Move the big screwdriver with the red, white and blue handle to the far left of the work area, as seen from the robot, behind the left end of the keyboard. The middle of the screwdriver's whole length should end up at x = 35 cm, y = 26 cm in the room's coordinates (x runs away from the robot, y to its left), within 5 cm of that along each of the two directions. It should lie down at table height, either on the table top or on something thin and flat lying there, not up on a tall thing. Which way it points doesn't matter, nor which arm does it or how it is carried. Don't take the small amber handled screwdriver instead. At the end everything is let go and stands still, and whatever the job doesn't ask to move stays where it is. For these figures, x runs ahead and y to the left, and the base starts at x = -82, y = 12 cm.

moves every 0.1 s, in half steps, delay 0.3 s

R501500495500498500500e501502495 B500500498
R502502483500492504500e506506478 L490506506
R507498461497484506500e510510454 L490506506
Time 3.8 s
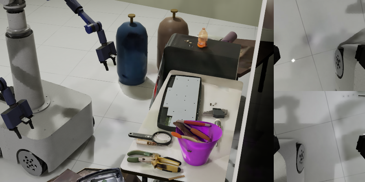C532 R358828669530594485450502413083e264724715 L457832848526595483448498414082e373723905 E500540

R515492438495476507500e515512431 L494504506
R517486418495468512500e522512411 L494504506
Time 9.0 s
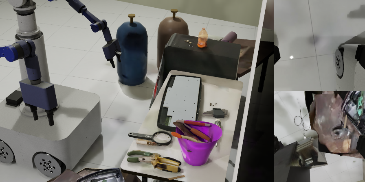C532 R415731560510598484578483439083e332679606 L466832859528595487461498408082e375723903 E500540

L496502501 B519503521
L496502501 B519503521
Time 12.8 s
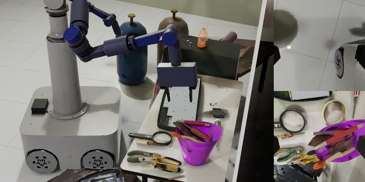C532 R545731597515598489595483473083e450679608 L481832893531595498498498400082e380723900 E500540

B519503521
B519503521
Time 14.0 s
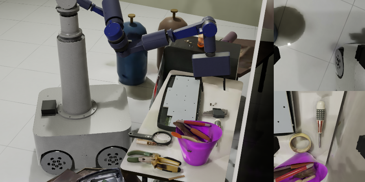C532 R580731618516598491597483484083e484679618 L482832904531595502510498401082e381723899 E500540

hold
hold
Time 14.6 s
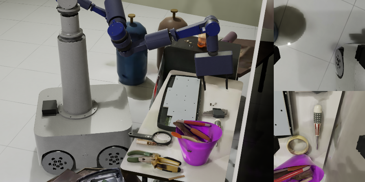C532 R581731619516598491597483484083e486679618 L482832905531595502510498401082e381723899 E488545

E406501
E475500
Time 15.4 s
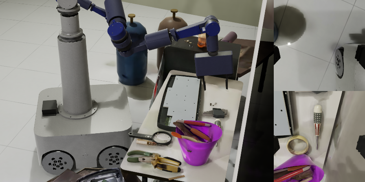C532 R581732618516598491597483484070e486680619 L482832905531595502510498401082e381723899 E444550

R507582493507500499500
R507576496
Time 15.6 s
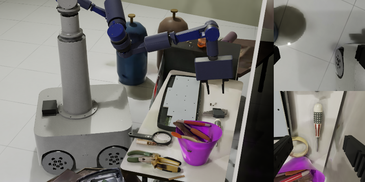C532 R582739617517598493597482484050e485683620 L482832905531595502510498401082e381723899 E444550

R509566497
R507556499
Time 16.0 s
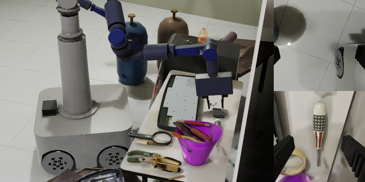C532 R583756615517598496597482484050e485689623 L482832905531595502510498401082e381723899 E444550

R504518501
R501504501
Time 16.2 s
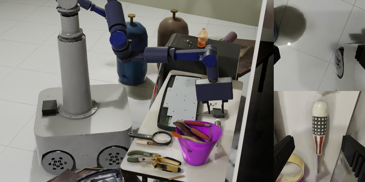C532 R584761615517598496597483484050e485691625 L482832905531595502510498401082e381723899 E444550

hold
hold
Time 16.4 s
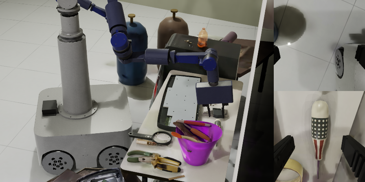C532 R585763615517598496597483484050e486692626 L482832905531595502510498401082e381723899 E444550

hold
R506520500501504499500
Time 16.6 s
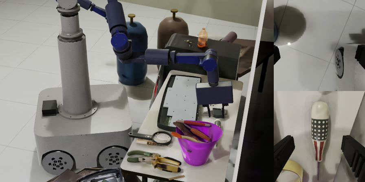C532 R585763615517598496597483484050e486692627 L482832905531595502510498401082e381723899 E444550

R511540500503506497500
R510548502
R510546502
R507536502
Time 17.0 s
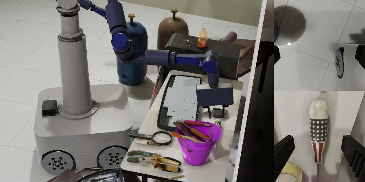C532 R586767615518598496596482481050e487694628 L482832905531595502510498401082e381723899 E444550

R506526500
R503512500500500500460
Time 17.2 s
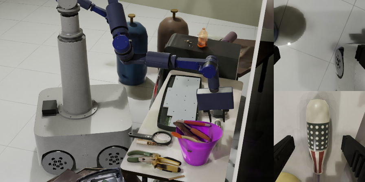C532 R587772615518598497596481481050e488695630 L482832905531595502510498401082e381723899 E444550

R501502501500500500460
R500500500500500500464
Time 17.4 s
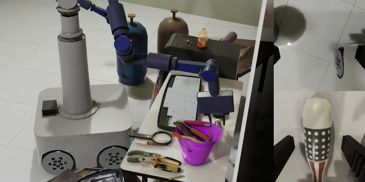C532 R587775615518598497596482481050e489696631 L482832905531595502510498401082e381723899 E444550

R500500500500500500472
R500500500500500500472
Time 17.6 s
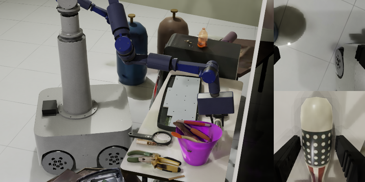C532 R587776615518598497596482481029e489697632 L482832905531595502510498401082e381723899 E444550

R500500500500500500472
hold
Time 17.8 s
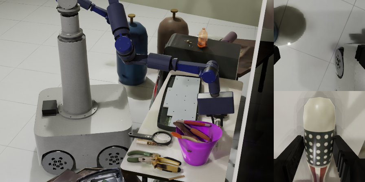C532 R588776615518598497596482481029e489697632 L482832905531595502510498401082e381723899 E444550

hold
R500486500
R499472501
R501460510
R505448514
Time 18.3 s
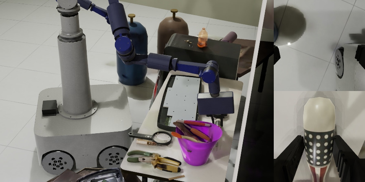C532 R588775615518598497597482482029e489696631 L482832905531595502510498401082e381723899 E444550

R508452526
R511456534
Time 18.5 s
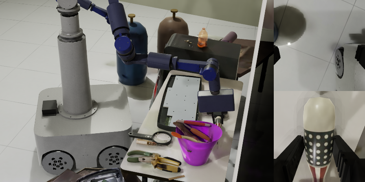C532 R588771617518598497597482482029e489695631 L482832905531595502510498401082e381723899 E444550

R511464534
R508472531
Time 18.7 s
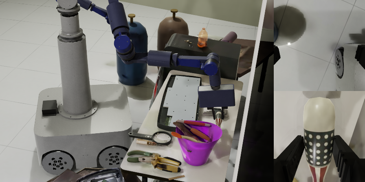C532 R588766619518598497597482481029e489694630 L482832905531595502510498401082e381723899 E444550

R504486518
R501496504
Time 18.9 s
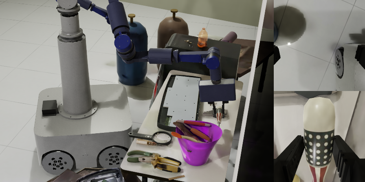C532 R589762623518598497597482481029e490694630 L482832905531595502510498401082e381723899 E444550

hold
hold
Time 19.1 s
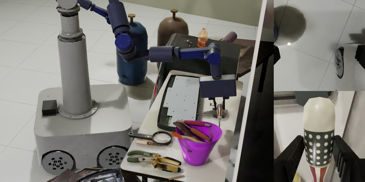C532 R590760625518598497597481482029e490694630 L482832905531595502510498401082e381723899 E444550

R508496526
R515490550500504500490
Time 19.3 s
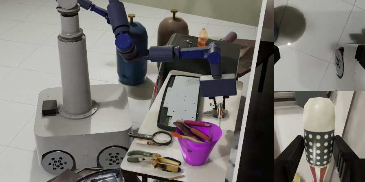C532 R590759625518598497597481482029e490693630 L482832905531595502510498401082e381723899 E444550

R522488577
R527486596500502500490
R533486614500504500490
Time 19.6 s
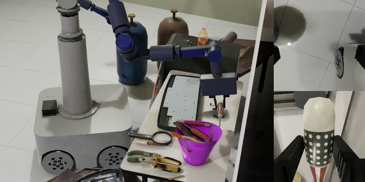C532 R591758629518598496596481480029e492694632 L482832905531595502510498401082e381723899 E444550

R535488622
R537490629500502500490
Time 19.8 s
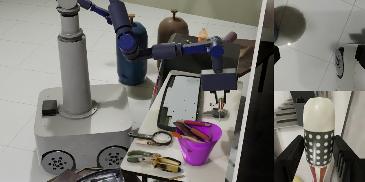C532 R594757639518598496596482478029e495696636 L482832904531595502510498401082e381723899 E444550

R537492629500504500490
R537498629500504500490
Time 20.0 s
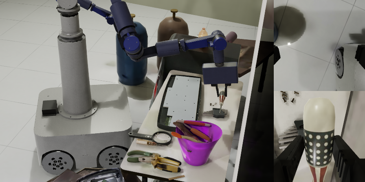C532 R597756652518598495596482477029e500698642 L482832904531595502510498401082e381723899 E444550

R537502629500504500490
R534510623500504500490
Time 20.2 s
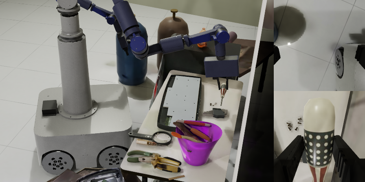C532 R601755666518598495595482475029e506700650 L482832905531595502510498401082e381723899 E444550

R531516618
R527530602
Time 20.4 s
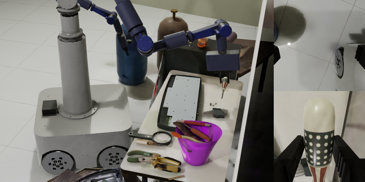C532 R605755679518598494595482473029e511701659 L482832905531595502510498401082e381723899 E444550

R524540585
R515550558
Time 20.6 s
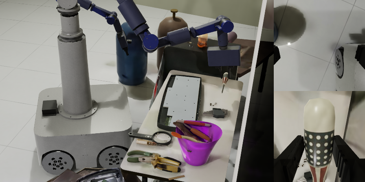C532 R608757692517598494594482472028e515701668 L482832905531595502510498401082e381723899 E444550

R509558535
R504554518
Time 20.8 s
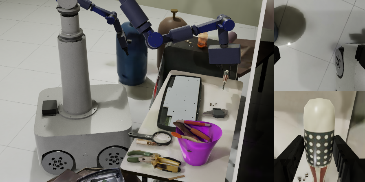C532 R611762701517598494594482472028e518701675 L482832905531595502510498401082e381723899 E444550

R500546508
R500534503
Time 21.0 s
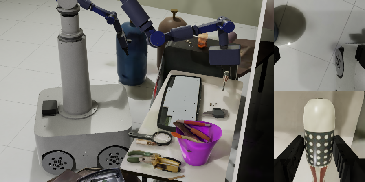C532 R613768706517598495594482472028e518702680 L482832905531595502511498401082e381723899 E444550

R500522500
R500512500
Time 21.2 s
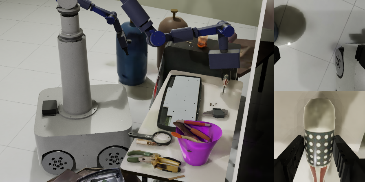C532 R613772706518598495594481472028e518702681 L482832905531595502511498401082e381723899 E444550

hold
hold
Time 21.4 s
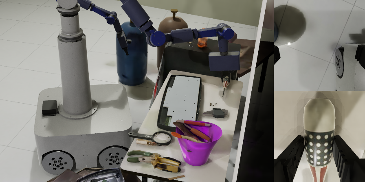C532 R613775706518598495594482472028e518703682 L482832905531595502511498401082e381723899 E444550

hold
R499500501500502500526
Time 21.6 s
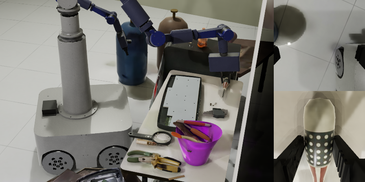C532 R613776706517598495594482472028e518703682 L482832905531595502511498401082e381723899 E444550

R500500500500502500526
R500500500500500500521
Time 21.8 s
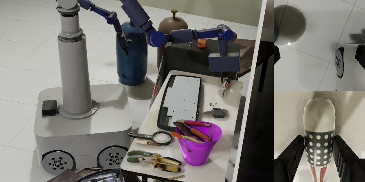C532 R613776706518598495594482472028e518703682 L482832905531595502511498401082e381723899 E444550

hold
hold
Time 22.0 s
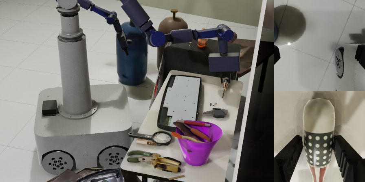C532 R613776706518598494594482472049e518703682 L482832905531595502511498401082e381723899 E444550

hold
hold
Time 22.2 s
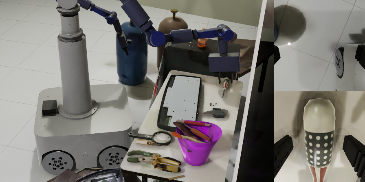C532 R613776706517598494594482472053e518703682 L482832905531595502511498401082e381723899 E444550

R500478500
R499456499
R493434498
R487418498
